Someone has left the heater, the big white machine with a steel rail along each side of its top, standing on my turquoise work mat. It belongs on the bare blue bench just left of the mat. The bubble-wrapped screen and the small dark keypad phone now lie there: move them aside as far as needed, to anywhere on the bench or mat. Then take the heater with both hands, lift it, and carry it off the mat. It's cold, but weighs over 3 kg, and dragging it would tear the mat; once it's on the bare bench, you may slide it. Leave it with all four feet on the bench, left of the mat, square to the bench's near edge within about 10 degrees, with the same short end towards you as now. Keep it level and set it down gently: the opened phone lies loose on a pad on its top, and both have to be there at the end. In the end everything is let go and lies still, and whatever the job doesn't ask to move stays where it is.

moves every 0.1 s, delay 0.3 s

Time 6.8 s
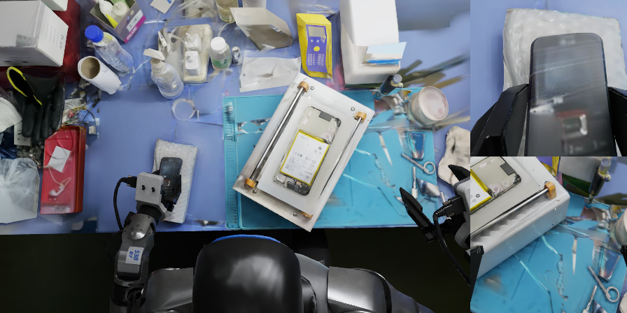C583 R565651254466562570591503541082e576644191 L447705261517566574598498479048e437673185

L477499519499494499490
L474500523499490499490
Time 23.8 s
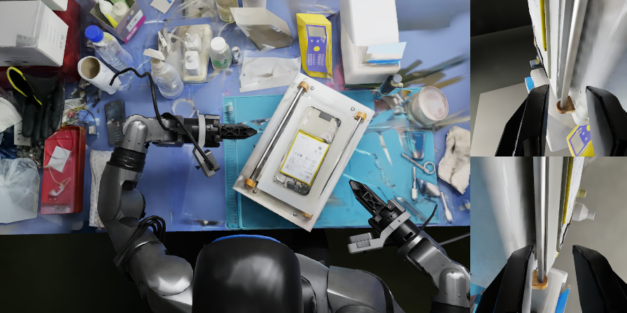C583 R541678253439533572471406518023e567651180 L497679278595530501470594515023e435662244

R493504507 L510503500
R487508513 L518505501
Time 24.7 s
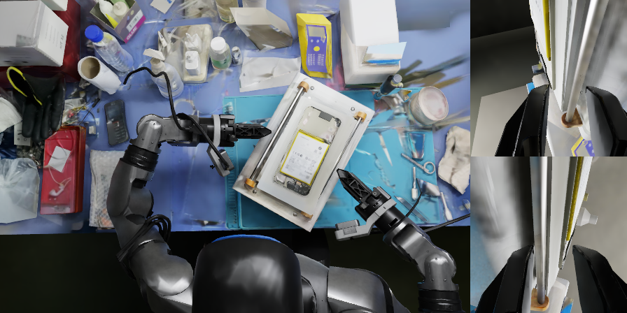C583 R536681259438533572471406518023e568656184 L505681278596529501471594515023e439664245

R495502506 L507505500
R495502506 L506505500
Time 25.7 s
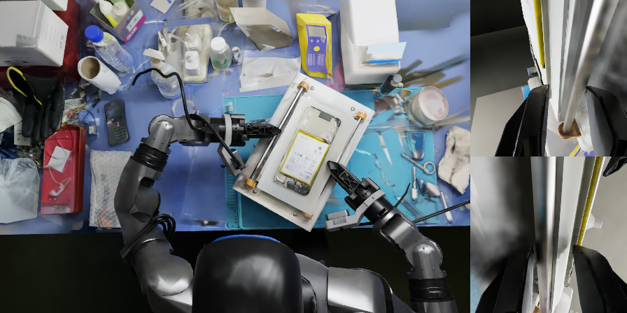C583 R532684263439534571471406519023e568660187 L509683279595530502470594515023e441665246

L502500498
L501500498
hold
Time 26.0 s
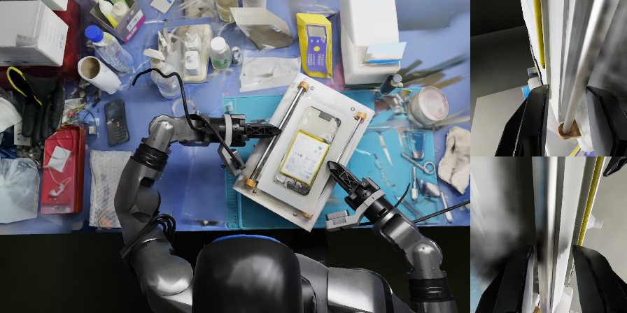C583 R533684263439534572471406519023e568660187 L509683279595530502470594515023e441666246

hold
hold
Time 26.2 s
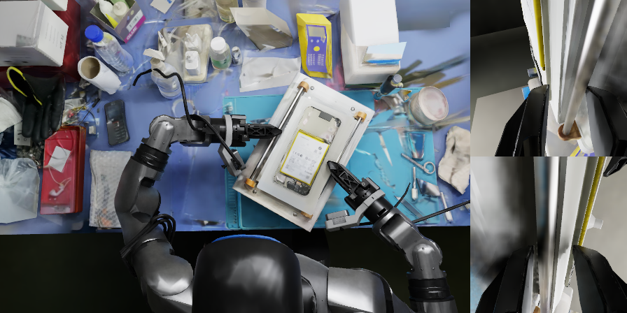C583 R533684263439534572470406519023e568660187 L509683278595530502470594515023e441666246

hold
R500500500500500500476 L500500500500500500477
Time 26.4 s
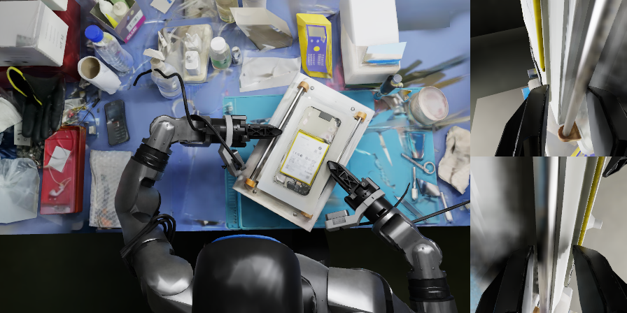C583 R532684263439534572470406519023e568660187 L509683278595530502470594515023e441666246

R500500500500500500476 L500500500500500500477
R500499501501500500482 L502494499501501498490
R500499501501500500482 L502494499501501497492
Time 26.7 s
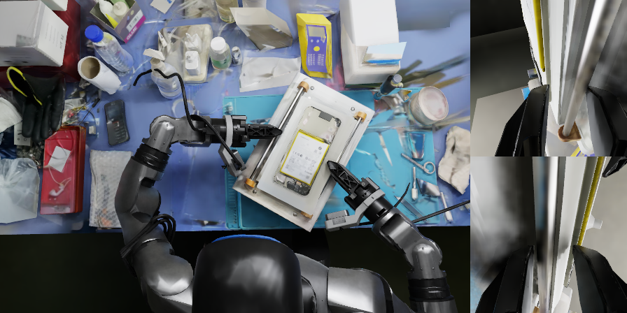C583 R532684263439534572470406519023e568660187 L509683278595530502470594515023e441666246

R500500500501500500482 L502494499501501497492
R500500500 L502494499500501498492
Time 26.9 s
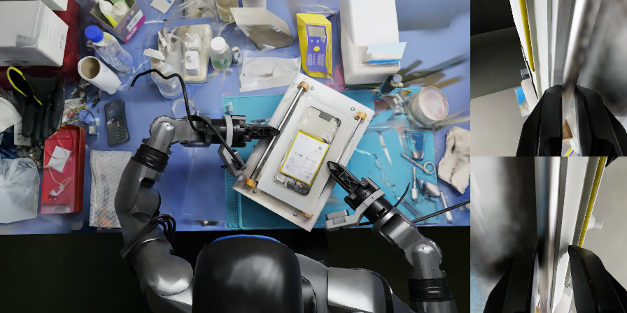C583 R532684263439534572470406519018e568660187 L509685279594533503467593514008e441666246

R496496501502499501490 L506490495500503496492
R492492501503497502490 L511486490500506494492
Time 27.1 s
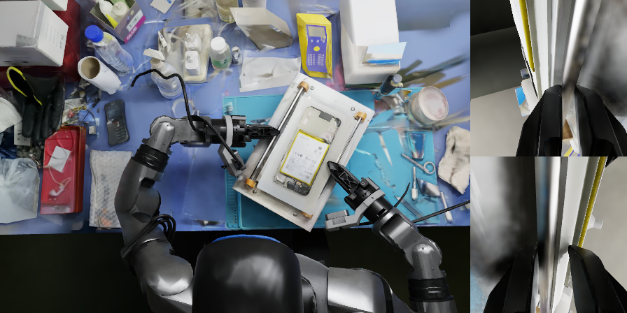C583 R532684263439534572470406519018e568660187 L509685279595532503467593515008e441666246

R491487502504497504490 L513478492501505491492
R490482504506497505490 L514469494502505488492
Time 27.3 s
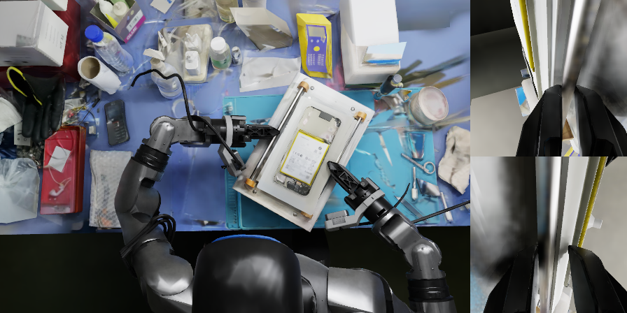C583 R532684263439533572470406518018e568660187 L509685279595532503468593515008e441666246

R489474505507497506490 L515459495503505486492
R488467505508496506490 L515449495504506484492
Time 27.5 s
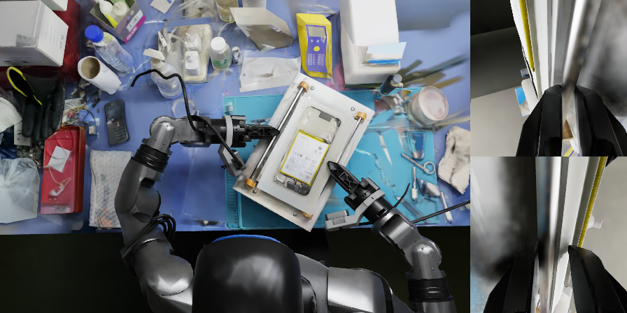C583 R532684263439533572470406518018e568660187 L509685279595533503467593514008e441666246

R489458504509496506490 L515440494504506484492
R490451503509496506490 L514433492504506484492
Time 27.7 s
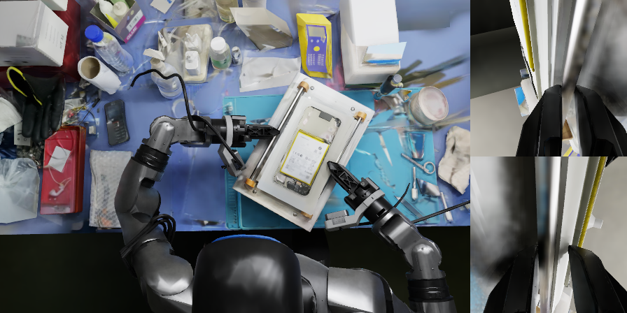C583 R532684263439534572470406519018e568660187 L509685279594533503467593514008e441666246

R490458502509497506490 L514440492503506484492
R490469502508497506490 L515452492502506484492
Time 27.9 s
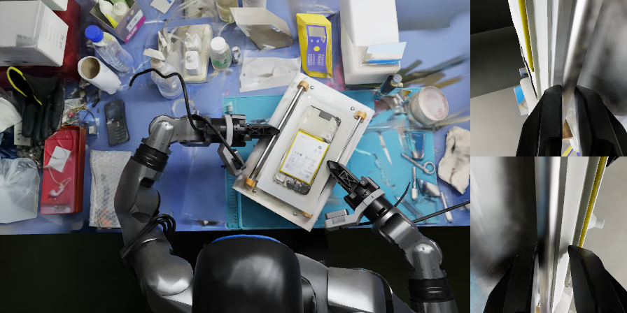C583 R532683263439535571470407520018e568660188 L509684279594534503466593514008e441666246

R490478502508497506490 L515461492502506485492
R490479502508496506490 L515462492503506485492
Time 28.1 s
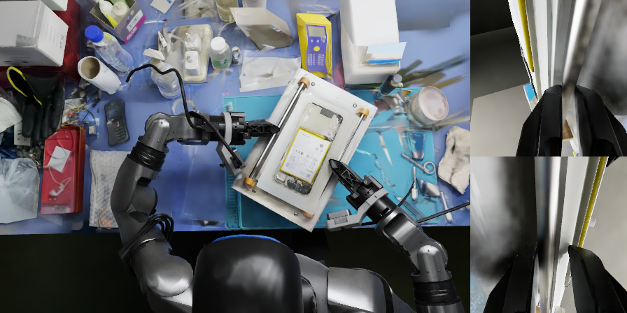C583 R532677264439534572470407519018e570657187 L509678279594534503466593515008e440663247

R490479502508496506490 L514461492503506485492
R490479502508496506490 L514462492503506485492
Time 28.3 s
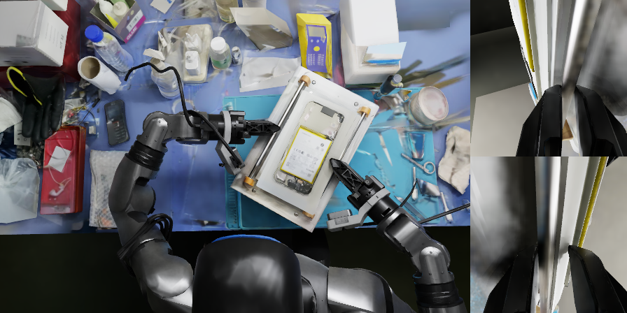C583 R532676264440534572470407519018e570657187 L509677279594534503466593515008e440663247

R490479502508496506490 L515462492503506484492
R490479502508496506490 L514462493503506484492
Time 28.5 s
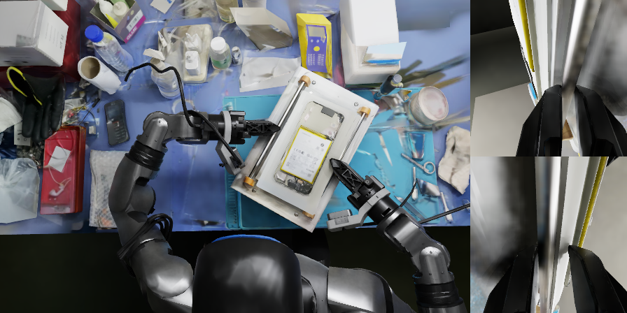C583 R532676264440534572470407519018e570657187 L509677279594534503466593515008e440663247

R482479503508491506490 L503463490503501485492
R473479504508487506490 L492464488503496485492
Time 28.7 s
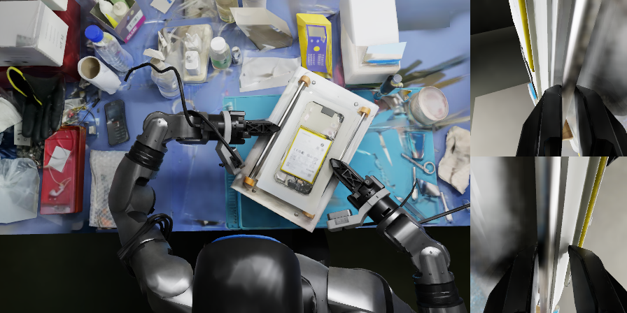C583 R532676264440534572470407519018e570657187 L509677279594534503466593515008e439663247

R464480504508483507490 L481464485504492485492
R461480503507482508490 L479465485505490486492
R459480503506481508490 L476466486505490487492
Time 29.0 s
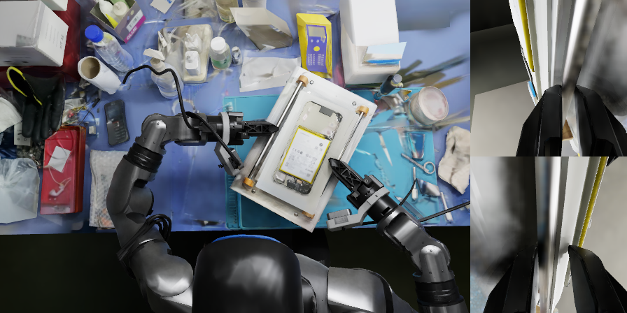C583 R531676264437534570468407518018e571657189 L507677278594533506466593513008e437663245

R457479502506482509490 L475466487506490487492
R468480501506487509490 L489466491507496487492
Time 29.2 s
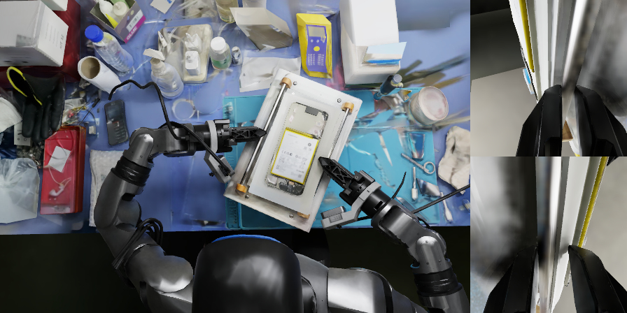C583 R526676265431535564467407515018e572658193 L500677277593533514466593510008e431663238

R467480500505488509490 L488467492507496487492
R462479500506486509490 L482468492507493487492
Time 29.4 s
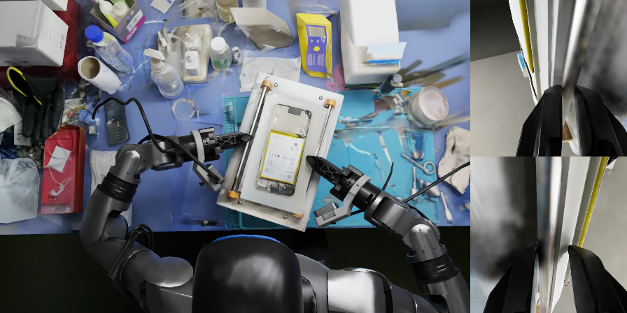C583 R520676265425535557465407511018e574659199 L494677275591533523464593506008e426662231

R466478498505488509490 L487467492508496487492
R465479497505489510490 L486467494509496488492e494493480
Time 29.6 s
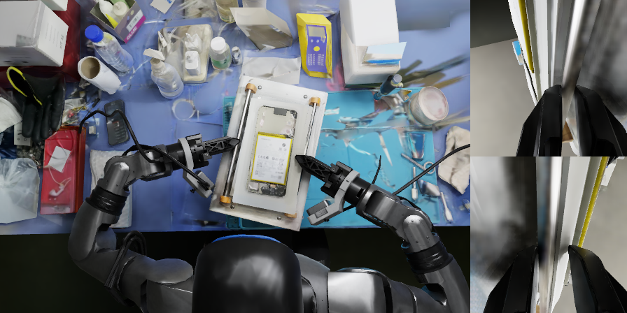C583 R516676266422534552465407509018e574661204 L489677274590534528463593504008e423660226

R460478498505488509490 L480469495509495488492e495492477
R462478497505488509490 L483467496509496488492
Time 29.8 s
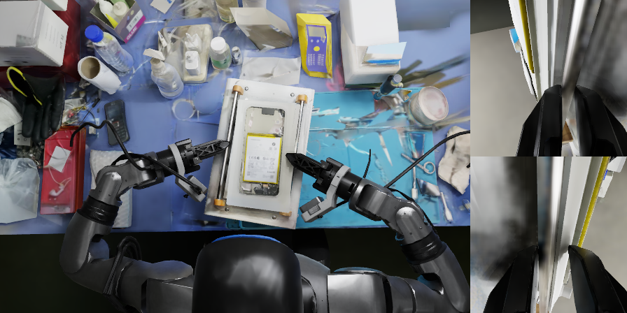C583 R511676266419534547464407507018e574662208 L483677272588534534464593501008e421658221

R461478495505488510490 L481467497511498490492
R456478494505488510490 L476468497511497490492
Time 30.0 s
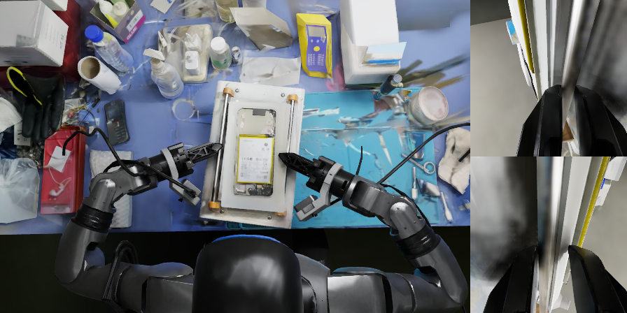C583 R507677267417535544464407506018e573664211 L479678271586534539464593499008e420656217

R458478493505488510490 L479469497510498490492
R457477493505490510490 L478468499511499490492
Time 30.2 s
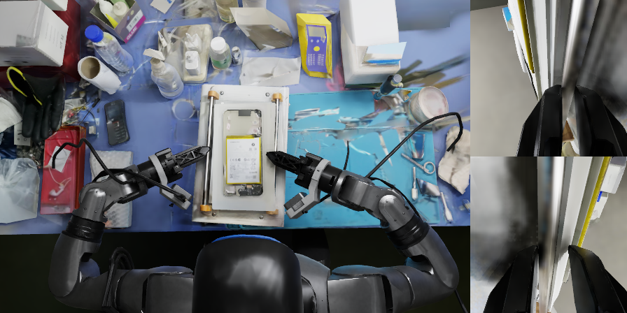C583 R502677267415535540464407505018e571666216 L474678270584534543464593497008e419654212

R453476492506490510490 L474467499511499490492
R455476491505490510490 L475468498510499489492
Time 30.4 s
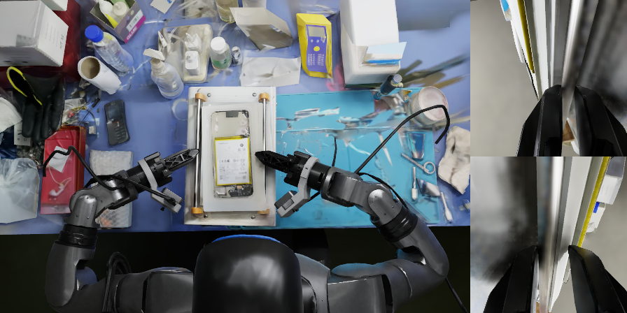C583 R497677267414535537464407504018e569668219 L469678270582533546464593496008e418653210

R455476489505491510490 L475468499510501489492
R452475489506492510490 L472468500511502489492
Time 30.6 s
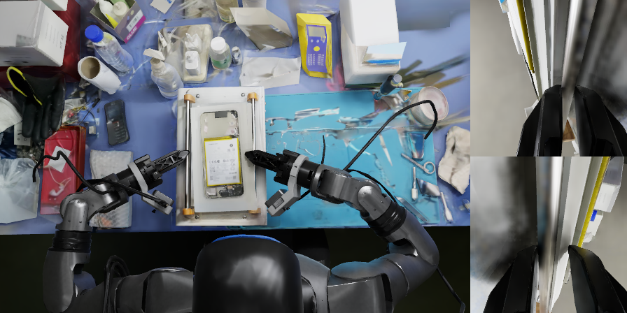C583 R491677268413534534464407503018e565671223 L463678269580534549463593496008e418653207

R453475489506492510490 L473468501511502489492
R453476488506493510490 L473471501511502489492
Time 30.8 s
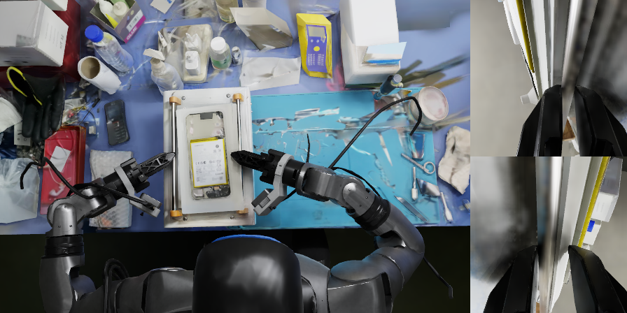C583 R484677267412534532464407502018e561674227 L456678268579535551463593495008e418653206

R452477487506493510490 L471474501511503489492
R456478487506494510490 L475476502510503489492e498486513
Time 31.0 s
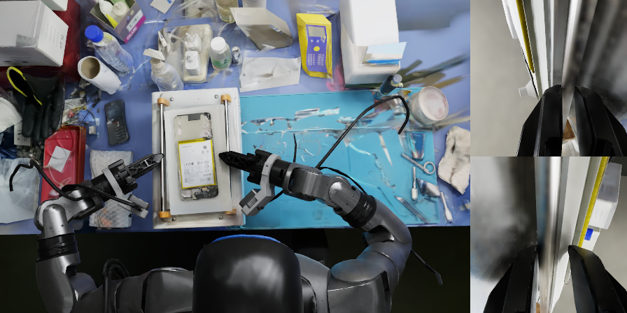C583 R478678267411534531465407502018e556676229 L450678268578535552462593495008e418653206

R462479487506494510490 L482477501510502488492e497480511
R471478488506493511490 L491476502511502488492
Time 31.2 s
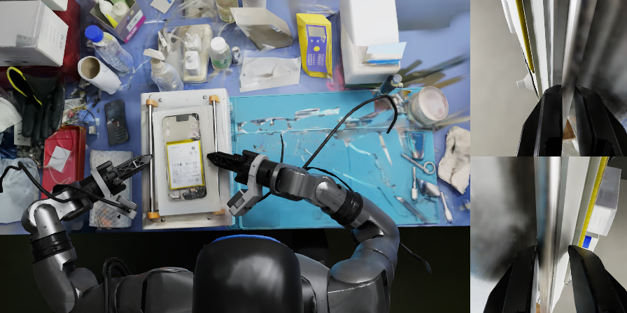C583 R472678267411534531464407502018e551678231 L444679267578535552462592496008e419654208

R476477490507494511490 L497476504512502488493
R481475491507494511490 L502474506512503489492
